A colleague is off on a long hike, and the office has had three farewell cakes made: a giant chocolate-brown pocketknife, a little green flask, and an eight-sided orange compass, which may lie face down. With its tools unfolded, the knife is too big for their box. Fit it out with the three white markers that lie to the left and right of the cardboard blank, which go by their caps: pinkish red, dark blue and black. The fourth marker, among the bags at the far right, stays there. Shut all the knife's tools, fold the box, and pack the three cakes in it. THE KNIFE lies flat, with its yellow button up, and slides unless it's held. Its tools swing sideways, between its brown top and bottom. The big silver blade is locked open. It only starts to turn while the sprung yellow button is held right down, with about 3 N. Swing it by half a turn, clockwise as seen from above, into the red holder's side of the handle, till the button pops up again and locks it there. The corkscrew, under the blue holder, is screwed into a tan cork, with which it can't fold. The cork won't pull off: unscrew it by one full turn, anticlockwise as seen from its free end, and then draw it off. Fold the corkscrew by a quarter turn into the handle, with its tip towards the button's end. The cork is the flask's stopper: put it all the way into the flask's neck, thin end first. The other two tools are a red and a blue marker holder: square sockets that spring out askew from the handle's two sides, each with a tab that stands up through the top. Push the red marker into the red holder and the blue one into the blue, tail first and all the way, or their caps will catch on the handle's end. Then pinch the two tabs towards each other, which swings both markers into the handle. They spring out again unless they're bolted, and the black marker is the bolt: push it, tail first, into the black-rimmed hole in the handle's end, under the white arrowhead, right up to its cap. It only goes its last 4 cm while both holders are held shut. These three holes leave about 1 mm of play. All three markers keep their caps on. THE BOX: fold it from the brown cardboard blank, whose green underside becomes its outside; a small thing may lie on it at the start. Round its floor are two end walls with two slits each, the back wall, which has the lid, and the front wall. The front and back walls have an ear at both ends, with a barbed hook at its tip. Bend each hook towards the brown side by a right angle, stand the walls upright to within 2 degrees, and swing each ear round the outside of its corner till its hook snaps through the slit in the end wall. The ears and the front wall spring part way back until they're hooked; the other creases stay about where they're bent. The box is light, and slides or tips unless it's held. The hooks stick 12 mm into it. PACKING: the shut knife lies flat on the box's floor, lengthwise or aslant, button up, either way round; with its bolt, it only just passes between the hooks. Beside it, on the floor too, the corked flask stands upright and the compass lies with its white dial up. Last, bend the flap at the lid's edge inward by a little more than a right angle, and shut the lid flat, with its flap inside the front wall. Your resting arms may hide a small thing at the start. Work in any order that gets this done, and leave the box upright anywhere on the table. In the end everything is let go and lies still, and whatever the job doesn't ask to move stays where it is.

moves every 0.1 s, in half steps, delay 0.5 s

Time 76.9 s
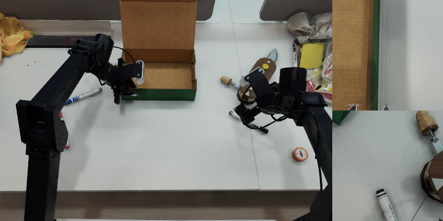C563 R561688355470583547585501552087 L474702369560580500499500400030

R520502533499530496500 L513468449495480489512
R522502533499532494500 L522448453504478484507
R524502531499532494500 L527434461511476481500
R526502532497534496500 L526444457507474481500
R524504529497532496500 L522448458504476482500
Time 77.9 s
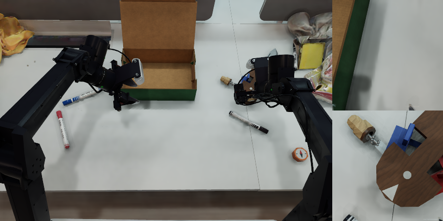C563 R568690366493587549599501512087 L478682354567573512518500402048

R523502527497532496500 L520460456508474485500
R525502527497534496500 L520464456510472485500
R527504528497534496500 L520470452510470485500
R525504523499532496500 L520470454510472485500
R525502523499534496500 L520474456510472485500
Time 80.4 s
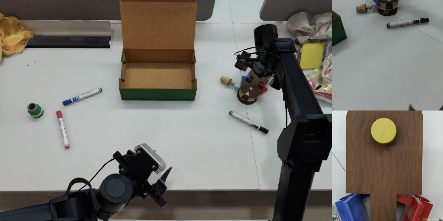C563 R578694382519593531583501444087 L498670299564538567572502430048

R511498506503504492500 L497486508503494494500
R511498506503504492500 L497486508503494494500
R511498506503504492500 L497486508503494494500
R511496508503504492500 L497486508503494494500
R511496508503504492500 L497490506501496494500
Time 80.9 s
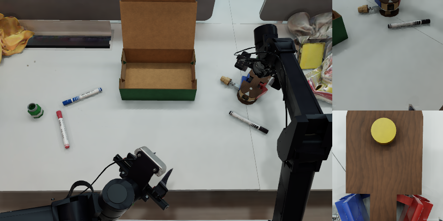C563 R578694382519593531583501444087 L498670299563538568573502431048

R511496508503504492500 L499494504
R511498506503504492500
R511498506503504492500
R511498506503504492500
R511496506503504492500
R511496508503504492500
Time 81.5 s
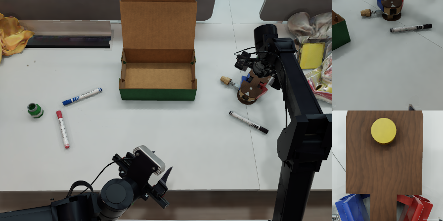C563 R578694382519593531583501444087 L498669299562536569574501433048

R507498505503502494500
R505498505503502494500
R507498505503502494500
R507496505503502494500
R507496505
R507496505
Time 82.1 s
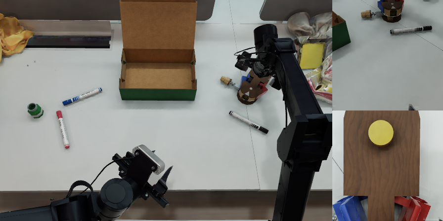C563 R579694382521593531583500444087 L498668300563535570574501433048

R507496505
R507496505
R507496505
R505496505
R503496504
R505496505
R506498503
R504500503
R504500503
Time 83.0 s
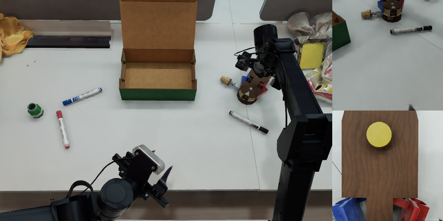C563 R579694382522593531582500443087 L498668300562535570574501433048

R504498503
R504498503
R504498503
R504498503
R506498503
R504500503
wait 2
R507522511 L500500500528516532500
R512544518 L500500500556532564500
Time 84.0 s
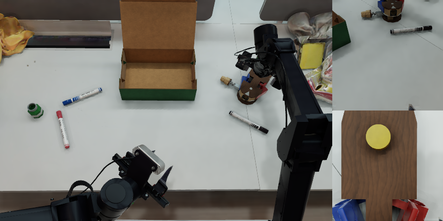C563 R580694383523592531582499443087 L498668300562535570574501433048

R513560522 L500500500574544582500
R517560522 L500498500577546587500
R517556524 L500498500579546589500
R515556524 L500498498579548589500
R508536515 L500498500579548589500
R503512508 L500498500579548589500
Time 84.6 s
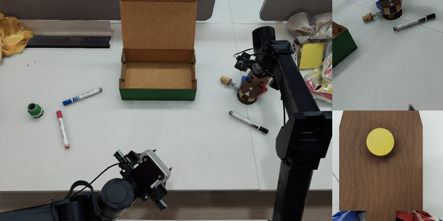C563 R581700385523592531582499443087 L497669300563536569557539428048

R499498504502500502468 L500498500579546589500
R498498502502500502468 L500498500579546589500
R499470496502500502481 L500498498568540578500
R499442490502498502484 L500498498558536566500
R498416484500498502484 L500500498553532559500
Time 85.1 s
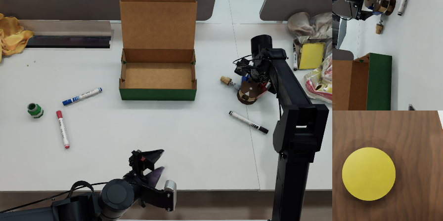C563 R584710389524592531582498442087 L497668300563538568486591462048

R503422496506500499484 L500500500535522541500
R504414503512492500490 L498498500541524544500
R503412496510484501490 L500498500551530555500
R503414496510482503490 L500498500549530555500
R491412493514474504490 L500498500554532562500
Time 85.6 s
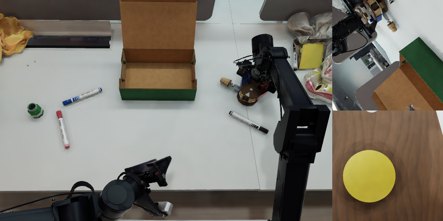C563 R583706385522594527582497443071 L498668300562539568433572519048

R476414485513466508490 L500498498561538571500
R477430491511472506490 L500500498547530555500
R463446487511470508490 L500500498524516529500
R451458475509466507490 L500500498509506511500
R454460484511472508490
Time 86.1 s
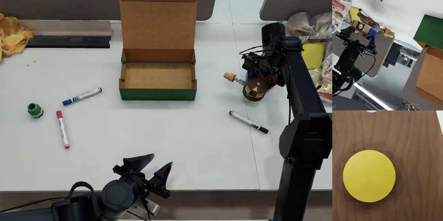C563 R583692383517593532587501452071 L498667300561539569421530553048

R447464489515470508490
R437474486515466510490
R447478489511472510490
R441476490513470510490
R433478485513464512490
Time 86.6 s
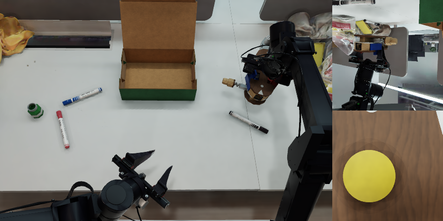C563 R575684376503594535596507472071 L498667300560539569425500566048

R445476489511470511490
R439478488510468513490
R432480481510464513490
R441478486511470511490
R435476485510468513490
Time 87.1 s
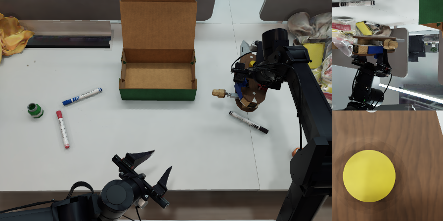C563 R563684369491593535599512494071 L498668300560540569425499566048

R428478480510464515490
R440478484508470515490
R434478481508468517490
R426480476506464517490
R438480480506470515490
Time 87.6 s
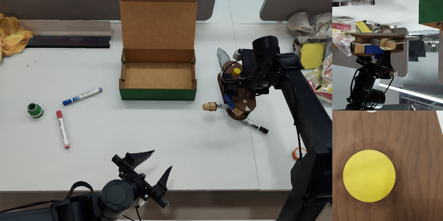C563 R552685363479593531598518513071 L498667300560540569425499566048

R431480475504466517490
R425482470502462518490
R436480477502470516490
R432482477502468518490 L516510518
R434482477502468518490 L528518532
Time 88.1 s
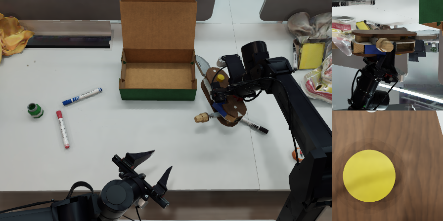C563 R539685357467591524590524536071 L498667300560540569425499566048

R437482476500470518490 L533516537
R450480483502478516490 L523504521
R455480486502482516490 L518502516
R457480488500482516490 L518506518
R457482488500482516490 L518506518
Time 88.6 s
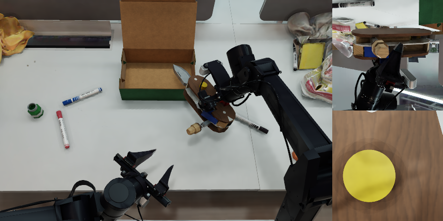C563 R528686350459590513579529554071 L500670303559541569425498566048

R459480487500484516490 L516504516
R461480487500486516490 L512502514
R465478489500486516490 L511502511
R465480489500486516490 L513502512
R463480489500486516490 L513504512
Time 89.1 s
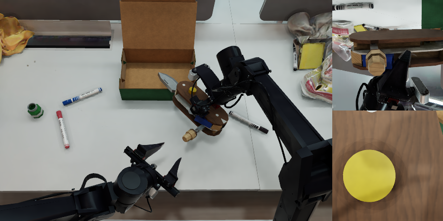C563 R522686347456589507572531562071 L504672307560541569425498566048

R465478491500488516490 L509502509
R471478494500492516490 L505500507
R476478495500494514490 L503498504
R478478495500494514490
R478478497502494514490
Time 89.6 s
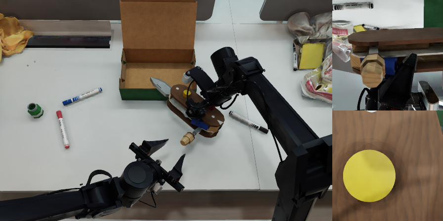C563 R518687345454589502567533567071 L507673310560540569425498566048

R480478497502496514490
R480478497502496514490
R478478497502496514490
R478478497500496514490
R480478497500496514490
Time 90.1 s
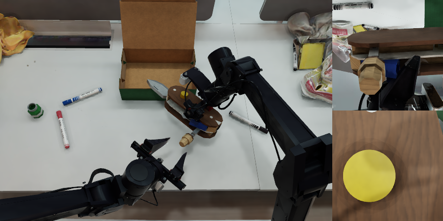C563 R517687344454589501565534568071 L508674311560540569425498566048

R480478497500496514490
R480478497502496514490
R480478497502496514490
R480478499502496514490
R480478497502496514490
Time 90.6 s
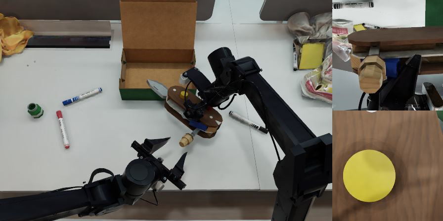C563 R517687344454589501565534568071 L508673311560540569425499566048

R480478497502496514490
R480478497502496514490
R480476499502496514490
R480476497502496514490
R480476497502496514490
R480476497502496514490
R480476497502496514490
R480476497502496514490
R482478498500496512490
R488486498501496508490
R494492499
R496496499
R496496499
R496496499 L512510514
R496496499 L525518527
R496496499 L534518535
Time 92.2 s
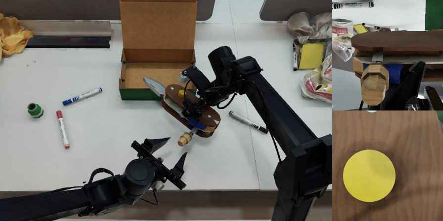C563 R515685344449586501563536569071 L508673311560540569425499566048

R496496499 L535514537
L521506523
L507498507
L502494500502500498460
L502496500502500498460
L502496500500500498467
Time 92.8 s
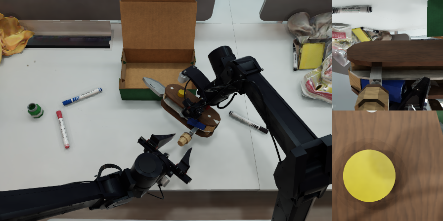C563 R515684344449586501562537569071 L513677316560541569425499566048

L502498498500500500475
L500500498500500500475
L500500498500500500475
hold
hold
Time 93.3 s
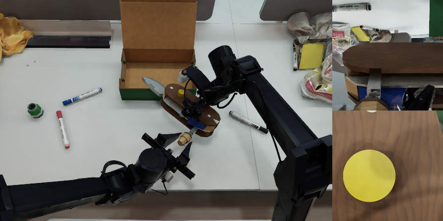C563 R514684344448586501562537570071 L514678318560540569425499566026

R500498500501502504490 L500500498472484468490
R502496502505504507490 L500498500442466434490
R504494503509506509490 L502498500425456413490
R505490505509506509490 L502496500421452409490
R505490505509506509490 L500496502419450409490
R503490504509506509490 L499496504419450409490
R504488503511506510490 L499496504420450407490
R504488503511506510490 L497496504420450407490
